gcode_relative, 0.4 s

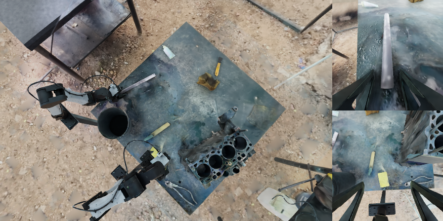R 278 -358 315, 48 -2 -88, -1 -100 1, 98. L 400 145 13, 79 -24 -57, -29 -96 0, 55. Camera 377 -316 1249, 11 11 -99, 70 -72 0

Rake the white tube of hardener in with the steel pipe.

T2 G91 G1 X-0.1 Y-0.2 Z0.7 A0.0 B0.0 C0.0 S50.3
